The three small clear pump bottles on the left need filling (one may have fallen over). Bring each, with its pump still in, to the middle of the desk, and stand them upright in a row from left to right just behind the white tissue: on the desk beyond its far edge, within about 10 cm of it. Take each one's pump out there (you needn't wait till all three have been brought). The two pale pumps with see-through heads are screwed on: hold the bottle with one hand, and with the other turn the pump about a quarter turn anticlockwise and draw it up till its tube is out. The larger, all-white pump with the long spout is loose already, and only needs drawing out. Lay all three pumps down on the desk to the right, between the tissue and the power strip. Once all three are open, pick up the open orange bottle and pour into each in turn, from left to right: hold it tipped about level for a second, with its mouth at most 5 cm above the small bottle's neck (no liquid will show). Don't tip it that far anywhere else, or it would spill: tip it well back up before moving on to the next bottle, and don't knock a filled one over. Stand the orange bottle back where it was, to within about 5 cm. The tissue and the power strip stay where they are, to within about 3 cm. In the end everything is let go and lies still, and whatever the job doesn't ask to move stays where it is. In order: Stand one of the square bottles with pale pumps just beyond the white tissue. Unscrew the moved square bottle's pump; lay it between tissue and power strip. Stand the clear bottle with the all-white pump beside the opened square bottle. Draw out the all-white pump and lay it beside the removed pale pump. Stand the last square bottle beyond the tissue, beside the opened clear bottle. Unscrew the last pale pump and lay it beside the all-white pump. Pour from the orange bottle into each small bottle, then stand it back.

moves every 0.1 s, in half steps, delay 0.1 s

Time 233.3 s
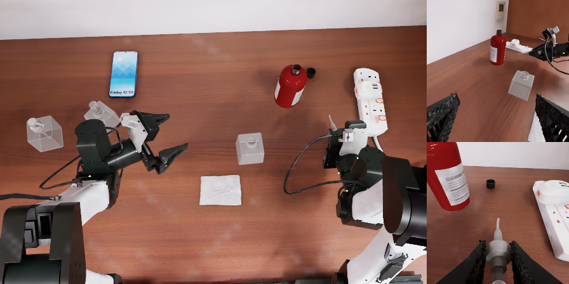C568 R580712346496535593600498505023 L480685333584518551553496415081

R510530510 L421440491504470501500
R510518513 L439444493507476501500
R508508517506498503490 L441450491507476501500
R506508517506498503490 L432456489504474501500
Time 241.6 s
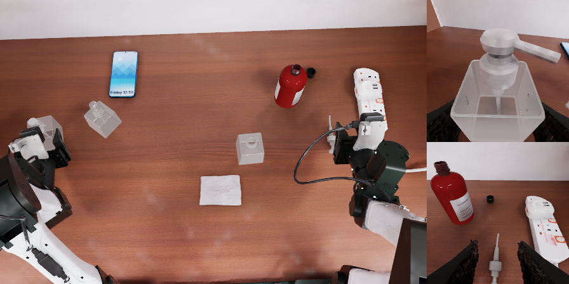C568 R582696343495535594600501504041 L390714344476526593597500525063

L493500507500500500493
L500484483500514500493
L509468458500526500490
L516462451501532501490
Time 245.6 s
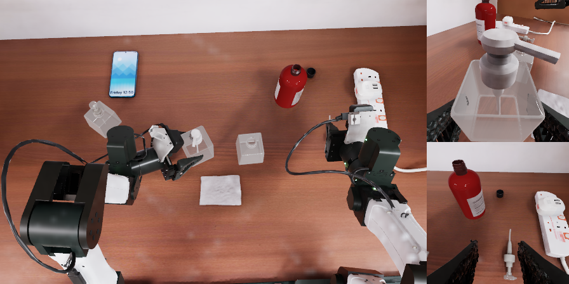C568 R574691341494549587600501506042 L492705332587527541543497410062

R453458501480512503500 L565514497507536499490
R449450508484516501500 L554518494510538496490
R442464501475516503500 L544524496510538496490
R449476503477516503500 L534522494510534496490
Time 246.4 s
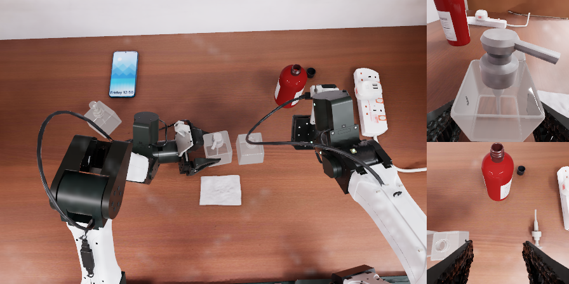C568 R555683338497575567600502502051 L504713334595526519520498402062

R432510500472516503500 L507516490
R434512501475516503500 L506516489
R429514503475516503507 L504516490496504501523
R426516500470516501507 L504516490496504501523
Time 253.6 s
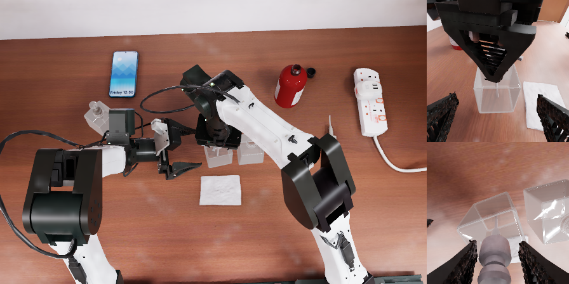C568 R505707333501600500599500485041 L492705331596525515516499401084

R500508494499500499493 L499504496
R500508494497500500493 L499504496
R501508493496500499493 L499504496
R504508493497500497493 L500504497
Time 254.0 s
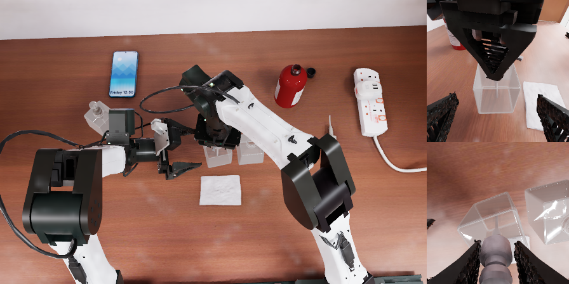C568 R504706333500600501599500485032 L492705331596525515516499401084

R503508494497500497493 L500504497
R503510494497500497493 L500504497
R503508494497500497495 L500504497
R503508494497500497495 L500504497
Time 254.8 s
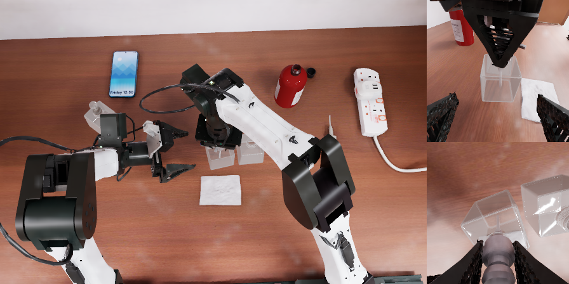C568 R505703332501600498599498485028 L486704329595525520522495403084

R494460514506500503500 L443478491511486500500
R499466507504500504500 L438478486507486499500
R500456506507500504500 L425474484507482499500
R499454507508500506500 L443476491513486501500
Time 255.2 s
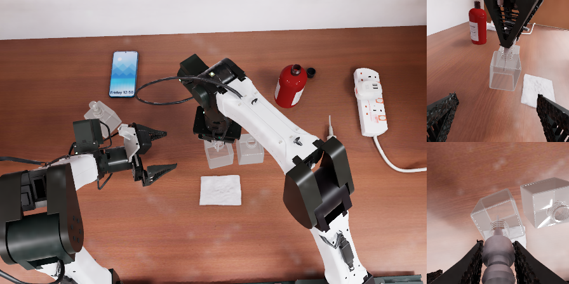C568 R504698333500600500599500485029 L474700328592524531533494406084

R501442504513500510500 L443480494514486503500
R506430500517500514500 L436484493510484501500
R510416493523500517500 L421482494508482500500
R508428494520500514500 L445484499511488503500
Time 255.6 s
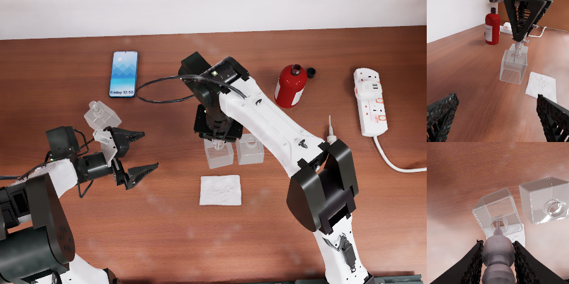C568 R505694332498600503599503485029 L463697326588523541544493410084

R514436489518500513500 L442486518521488507500
R517446486518500513500 L432492528518484507500
R521444479520500514500 L417496532514480503500
R523436477523500517500 L417508535510480501500
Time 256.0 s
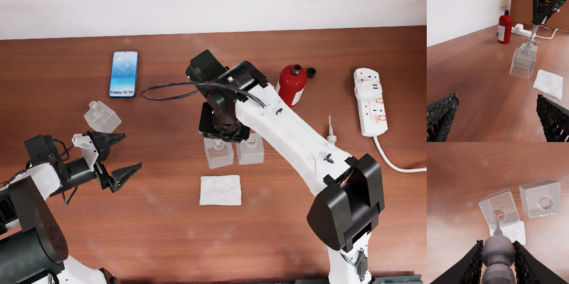C568 R506686330491599512598511486029 L452696326583522551553497415084

R524436476523500517500 L421524540506480500500
R525442475521500516500 L424532542501480499500
R520458480516502513500 L445526532494484494500
R542476489518500504500 L443528534492484492500
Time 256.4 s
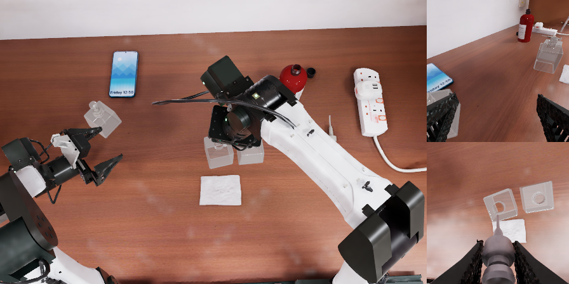C568 R509678327482596523597521488029 L439699332575520563563505423084

R568490497524500499500 L436532538493482490500
R589494499530498493500 L425540541492478489500
R581486507527500490500 L442536530487482487500
R582486509528498489500 L442536530486480486505
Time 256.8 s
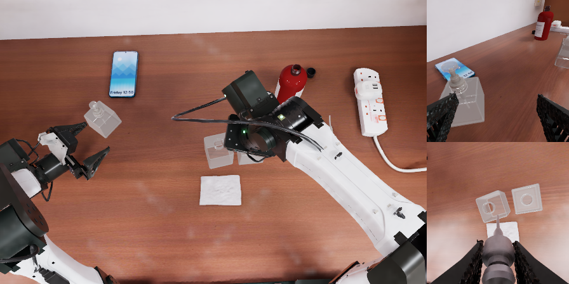C568 R517678324480593532596524489028 L429702337569518570570507429084

R585494509531496489500 L433538538489478489505
R602498506531498486500 L421546542487474487500
R581492504525496486500 L438546534483478486500
R579492506528496486500 L462536521483486486500
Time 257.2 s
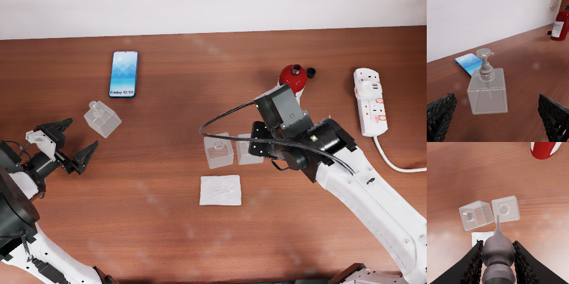C568 R529679325483588545597523492028 L419705342562516577577507437087

R583498507530496484500 L480524514486492491500
R599500503531498483500 L484518513492494497500
R576494503524496484500 L486518511494494500500
R574506506527494484500 L487518510494496500500
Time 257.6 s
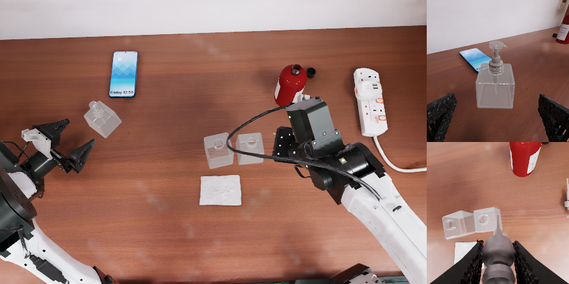C568 R542679326486581557598521495028 L417707343560516578579500439087

R575518513530494484500 L487518510494496500500
R579528509528496483500 L487518510
R564540513528494483500 L487518510
R552552518528492483500 L487518510
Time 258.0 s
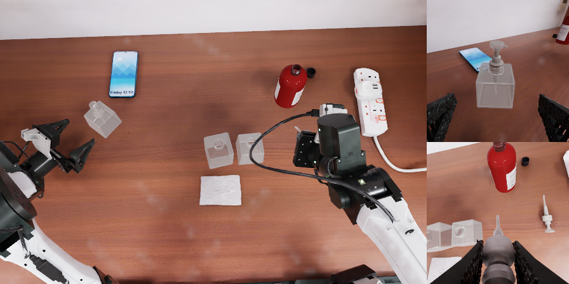C568 R554683329490569571599517497028 L417707343560516578579499439087

R548564517524492482500 L487518510
R541572518523492483500 L487518510
R534578523520494483500 L487518510
R531592520517494483500 L490516507
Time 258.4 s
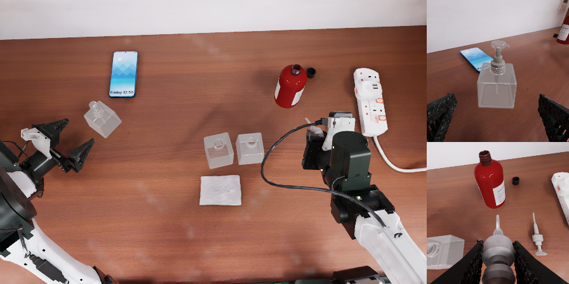C568 R561691335493553584599512501028 L416707343560517578580499439087

R524574510509494486500 L493516507
R524576507509496486500 L494516506
R524568518520496486500 L494516506
R525580517517496486500 L494516506
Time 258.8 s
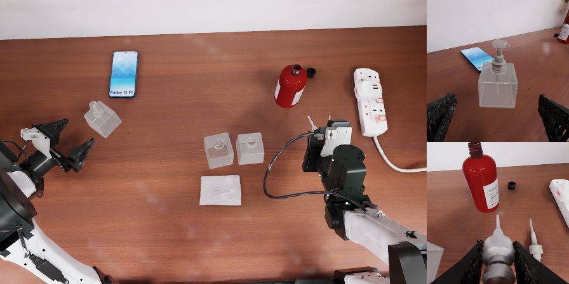C568 R564700340494540592600507503028 L416707344560517579580499440087

R523596506500496489500 L494516506
R518590507496498490500 L494516506
R511572508496498493500 L494516506
R508560508494498494500 L494516506
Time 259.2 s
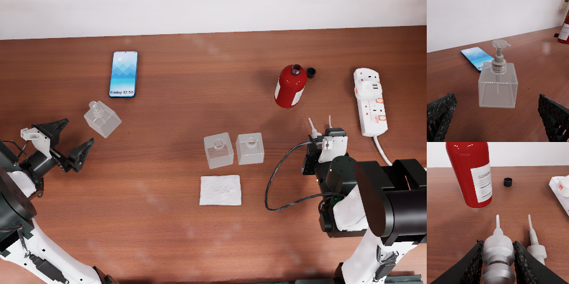C568 R567714341495536593600503504028 L416707344560517579580499440087

R507528516 L494516506
R507512513 L496512504
R506510506499500496519 L496504504
R507508504499500496519
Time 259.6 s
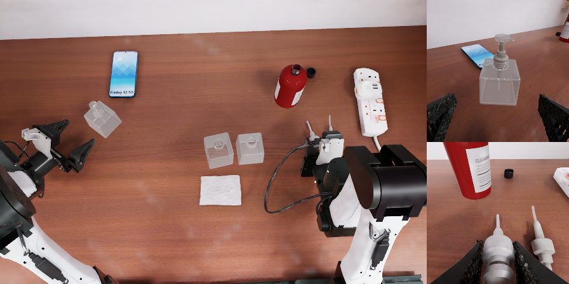C568 R567718342495536593600502505032 L416709344559518579580498440087

R507486501499500496511
R507462499
R507424496506500497500
R507402496511500497500
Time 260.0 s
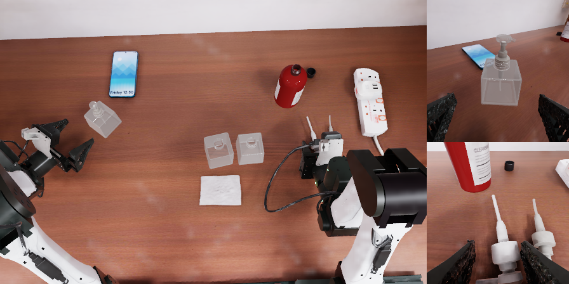C568 R567718341495541591600502505047 L415709344559518579580499441087

R508414494510500499500
R508428494508500497500
R507444493
R507450493
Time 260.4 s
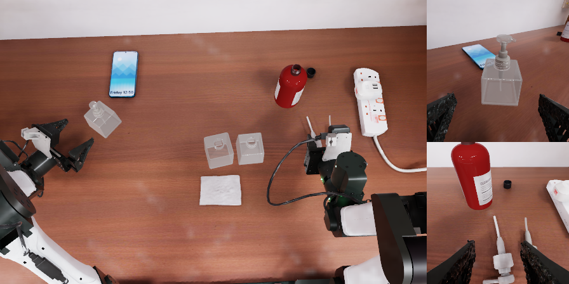C568 R567706340495538592600502505047 L415709344559518579580499441087

R507454496
R507458499
R507462501
R507464504506500497500
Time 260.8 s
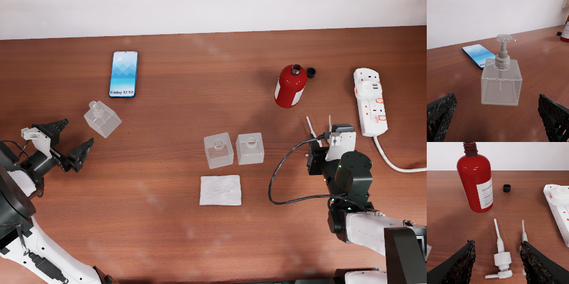C568 R567701338495539592600502505047 L415709344559518579580499441087

R506462506506500497500
R506460508508500497500
R506454511508500497500
R507462513508500497500
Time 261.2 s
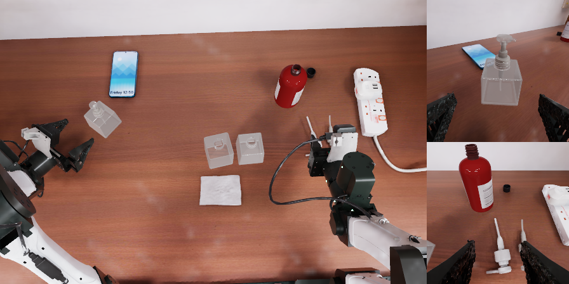C568 R568699336495540592600502505047 L415709344559518579580498441087

R506464514508500497500
R506468517508500497500
R506468517508500497500
R506470517508500497500
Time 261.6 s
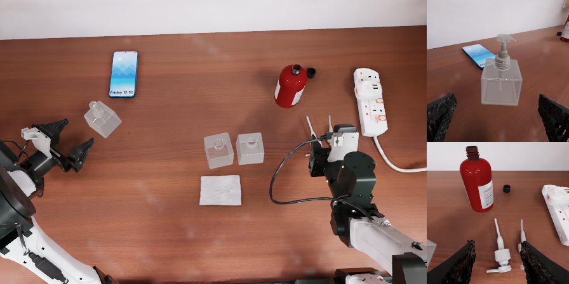C568 R568698336495540592600502505047 L415709344559518579580498441087

R506470514508500497500
R506470514508500497500
R506470514508500497500
R506472514508500497500
R506472514508500497500
R504476513507500499500
R506478511506500497500
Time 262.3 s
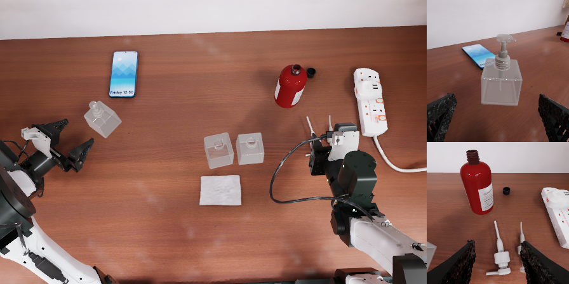C568 R568697336495539592600502505047 L415709344559518579580498441087

R506478511506500497500
R506480511506500497500
R504480510506500497500
R504482510
R504482510
R504482510
R504482510
R504482510
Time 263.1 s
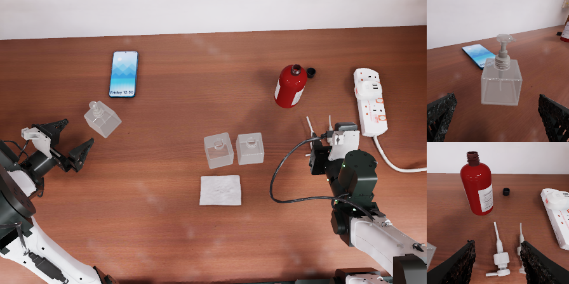C568 R568697337495538592600501505047 L415709344559518579580499441087

R503484508
R501490504
R501496501
hold
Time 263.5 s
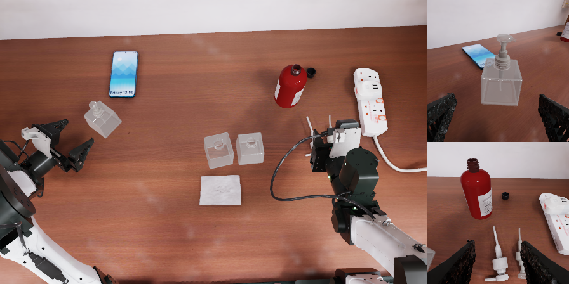C568 R568695338495536593600500505047 L415709344559518579580499441087

hold
L517518517500502500500
L532536535500506500500
L532536530496506496500
L540530534493504493500
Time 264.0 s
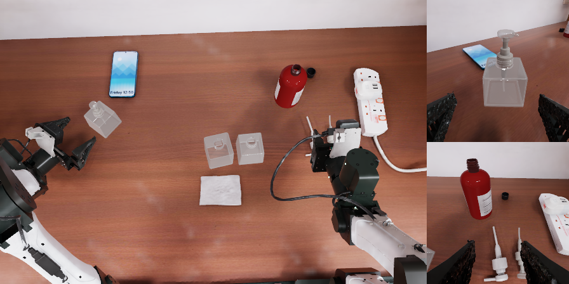C568 R568695338495536593600500505047 L417712347559518578579502439087

L535516541
L535512544494498494500
L537514540490498490500
L521508524492496492500
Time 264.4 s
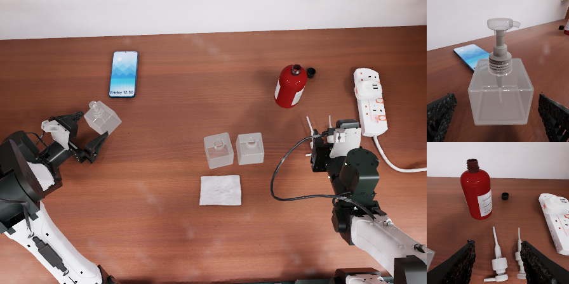C568 R568694338495536593600500505047 L423715353561517577578504438087

L508504514493496493500
L503502506494496494493
L504500504496498496493
L504500504497500497486
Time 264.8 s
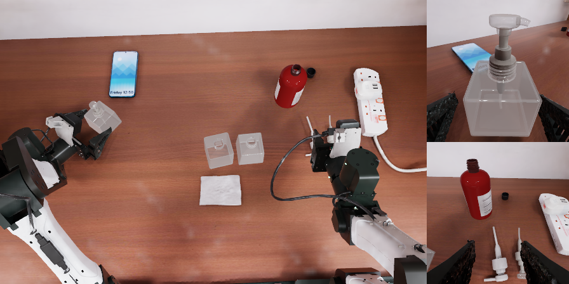C568 R568695338495536593600500505047 L424716355560518578579501439083

L506500503497500497486
L506500503497500497486
L507500501497500497486
L507500501497500497486
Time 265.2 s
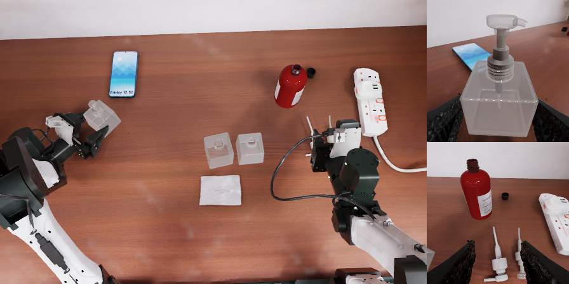C568 R568694338495536593600500505047 L424716355560518578579501439064

L507500501497500497486
L507500501497500497486
L507500501497500497493
L507500501497500497493
